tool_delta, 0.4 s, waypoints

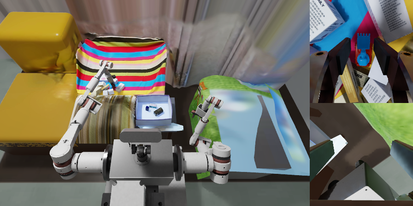R 361 1194 587, 0 100 0, 74 0 -67, 78. L -355 1237 958, 7 99 10, 54 5 -84, 36. Camera 1284, 2 85 53, 100 -2 0

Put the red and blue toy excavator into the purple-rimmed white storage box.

R500500500500500500500 L500500502500500500464
